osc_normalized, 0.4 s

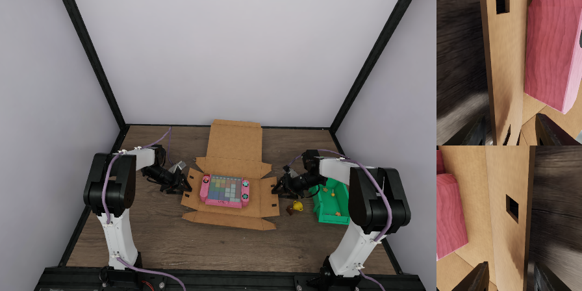R 318 -193 44, 4 64 -76, -8 -76 -64, 30. L 323 174 41, -9 -70 -71, -6 -71 70, 34. Camera -130 48 804, 68 0 -73, 2 -100 1

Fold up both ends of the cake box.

[0.004, -0.006, 0.000, -0.006, -0.001, -0.010, 0.61, 0.000, 0.000, 0.000, 0.000, 0.000, 0.000, 0.54]
